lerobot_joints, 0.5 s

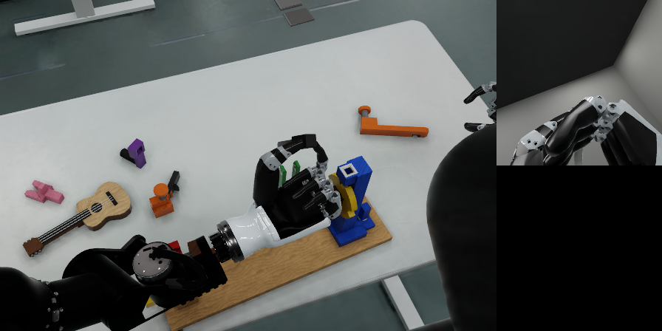R joints 61 -75 -18 95 -24 -33 32, 442 -318 204, 43 90 -7, 89 -41 20, 38, tips -46 120 180, -50 179 197, -52 124 145, -72 130 134, -91 136 124. L joints -72 28 16 -94 -96 -41 25, 371 -9 318, 68 -35 65, -3 -89 -45, 16, tips 52 116 185, 55 169 196, 55 125 144, 76 130 135, 96 133 126. Camera -14 172 858, 56 -15 -82, -26 -97 0
{"right_j1.pos": 61.0, "right_j2.pos": -75.0, "right_j3.pos": -17.7, "right_j4.pos": 95.4, "right_j5.pos": -24.2, "right_j6.pos": -33.3, "right_j7.pos": 32.4, "right_grip.pos": 42, "right_thumb_x.pos": -46.4, "right_thumb_y.pos": 119.9, "right_thumb_z.pos": 179.6, "right_index_x.pos": -50.5, "right_index_y.pos": 179.2, "right_index_z.pos": 196.6, "right_middle_x.pos": -52.4, "right_middle_y.pos": 124.5, "right_middle_z.pos": 144.9, "right_ring_x.pos": -71.6, "right_ring_y.pos": 130.1, "right_ring_z.pos": 133.8, "right_little_x.pos": -90.9, "right_little_y.pos": 136.1, "right_little_z.pos": 123.7, "left_j1.pos": -71.8, "left_j2.pos": 27.9, "left_j3.pos": 15.8, "left_j4.pos": -93.5, "left_j5.pos": -95.9, "left_j6.pos": -41.1, "left_j7.pos": 24.5, "left_grip.pos": 17, "left_thumb_x.pos": 51.8, "left_thumb_y.pos": 116.0, "left_thumb_z.pos": 185.0, "left_index_x.pos": 55.0, "left_index_y.pos": 169.5, "left_index_z.pos": 195.7, "left_middle_x.pos": 55.0, "left_middle_y.pos": 125.0, "left_middle_z.pos": 144.0, "left_ring_x.pos": 75.9, "left_ring_y.pos": 129.7, "left_ring_z.pos": 135.3, "left_little_x.pos": 96.2, "left_little_y.pos": 133.3, "left_little_z.pos": 126.4}

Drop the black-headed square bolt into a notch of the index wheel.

{"right_j1.pos": 61.0, "right_j2.pos": -75.0, "right_j3.pos": -17.7, "right_j4.pos": 95.4, "right_j5.pos": -24.2, "right_j6.pos": -33.3, "right_j7.pos": 32.4, "right_grip.pos": 47, "right_thumb_x.pos": -46.4, "right_thumb_y.pos": 120.6, "right_thumb_z.pos": 179.3, "right_index_x.pos": -50.6, "right_index_y.pos": 178.9, "right_index_z.pos": 196.6, "right_middle_x.pos": -52.4, "right_middle_y.pos": 124.5, "right_middle_z.pos": 144.9, "right_ring_x.pos": -71.6, "right_ring_y.pos": 130.1, "right_ring_z.pos": 133.8, "right_little_x.pos": -90.9, "right_little_y.pos": 136.1, "right_little_z.pos": 123.7, "left_j1.pos": -64.1, "left_j2.pos": 18.5, "left_j3.pos": 11.5, "left_j4.pos": -92.7, "left_j5.pos": -100.8, "left_j6.pos": -43.3, "left_j7.pos": 18.1, "left_grip.pos": 0, "left_thumb_x.pos": 51.7, "left_thumb_y.pos": 115.9, "left_thumb_z.pos": 185.1, "left_index_x.pos": 55.0, "left_index_y.pos": 169.4, "left_index_z.pos": 195.7, "left_middle_x.pos": 55.0, "left_middle_y.pos": 125.0, "left_middle_z.pos": 144.0, "left_ring_x.pos": 75.9, "left_ring_y.pos": 129.7, "left_ring_z.pos": 135.3, "left_little_x.pos": 96.2, "left_little_y.pos": 133.3, "left_little_z.pos": 126.4}
